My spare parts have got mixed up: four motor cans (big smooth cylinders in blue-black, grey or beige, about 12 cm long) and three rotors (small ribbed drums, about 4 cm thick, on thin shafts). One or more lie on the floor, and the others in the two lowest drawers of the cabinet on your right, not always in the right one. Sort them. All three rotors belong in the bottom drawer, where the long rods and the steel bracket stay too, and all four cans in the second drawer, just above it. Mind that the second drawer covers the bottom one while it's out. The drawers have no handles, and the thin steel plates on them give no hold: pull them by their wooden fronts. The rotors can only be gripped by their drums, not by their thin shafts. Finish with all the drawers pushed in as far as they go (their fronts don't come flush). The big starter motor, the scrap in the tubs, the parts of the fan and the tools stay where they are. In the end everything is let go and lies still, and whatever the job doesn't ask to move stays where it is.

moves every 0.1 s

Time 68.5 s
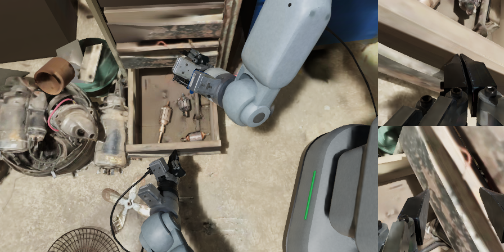C574 R485687347449557564539449577049e552574349 L484742296509558581583450526002e517654167

L496496548
L496497548
L496497548
L496496548
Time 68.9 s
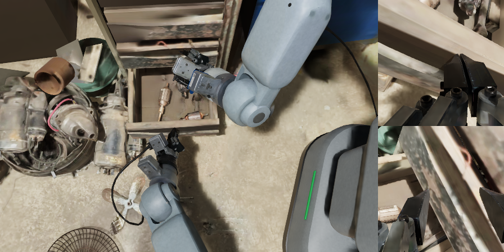C574 R485687347449557564539449577049e552574349 L483742313509557582582450526002e514659179

L496496547
L496496547
L496496548
L496496548
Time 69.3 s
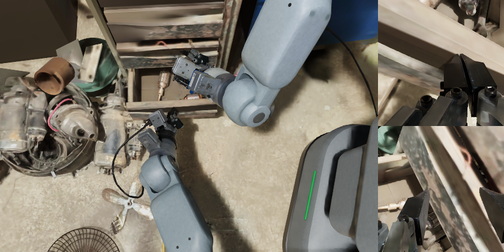C574 R485687347449557564539449577049e552574349 L482742333509557581582450526002e512662198

L496496548
L496497547
L496497547
L496497535
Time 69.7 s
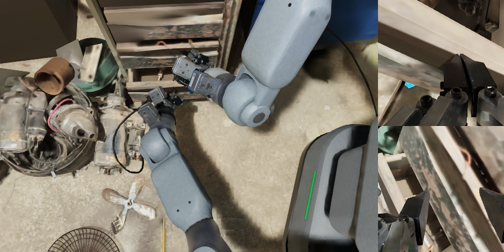C574 R485687347449557564539449577049e552574349 L482741352509557582582450526002e513663215

L496497524
L494500511
L495500506
L497500504
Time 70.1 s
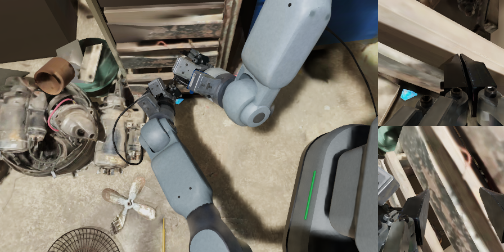C574 R485687347449557564539449577049e552574349 L481741357509557582582449526002e514662222

L499499504
L499499504
L500498505
L500497506
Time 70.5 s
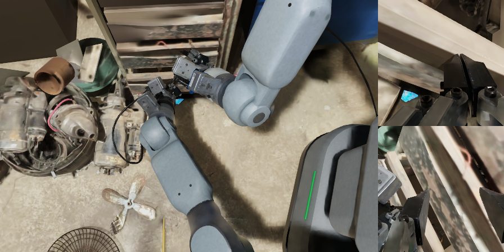C574 R485687347449557564539449577049e552574349 L481742358509557582582450527002e514662224

L500497506e498493507
L500497504e497494505
L500497502
L501497503
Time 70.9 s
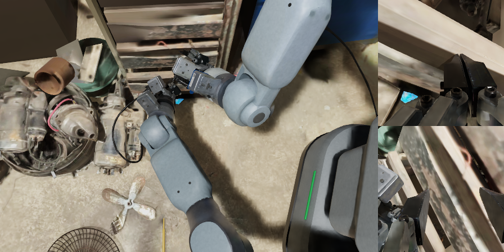C574 R485687347449557564539449577049e552574349 L480742358509557582582450527002e514661225

L501497503
L500497503
L501496503
L501496503
L501496503
L502484485
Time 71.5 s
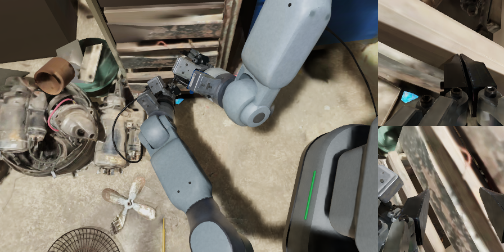C574 R485687347449557564539449577049e552574349 L481741358509557582582450527002e513660223

L503471468
L501464457501501500540
L506462460501502500540
L507475479501501500537
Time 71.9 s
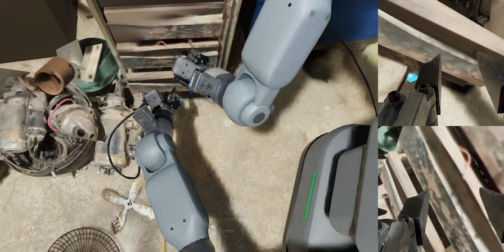C574 R485687347449557564539449577049e552574349 L480730342508557582582450527037e509657204

L505489495501501500518
L506497502500501500507
hold
hold
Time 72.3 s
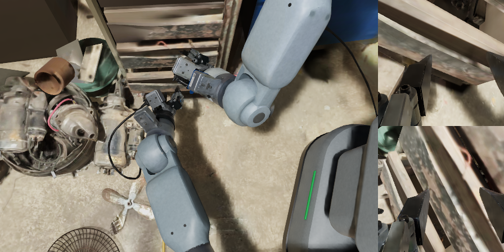C574 R485687347449557564539449577049e552574349 L482728342509557582583450526049e509656202

hold
hold
hold
hold
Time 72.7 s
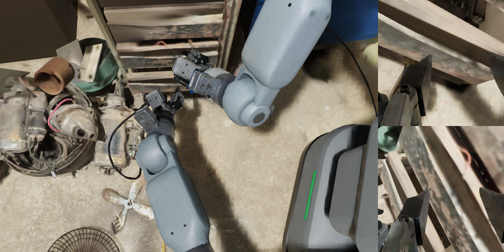C574 R485687347449557564539449577049e552574349 L482728342509557582583450526049e509656201

hold
hold
hold
hold
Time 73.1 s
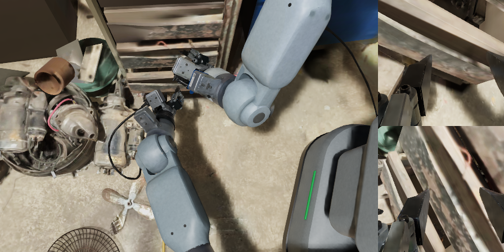C574 R485687347449557564539449577049e552574349 L482728342509557582583450526049e509656201

hold
hold
hold
hold
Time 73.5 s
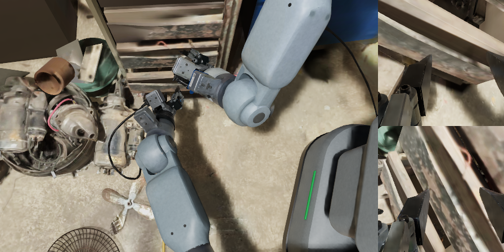C574 R485687347449557564539449577049e552574349 L482728342509557582583450526049e508656201

done
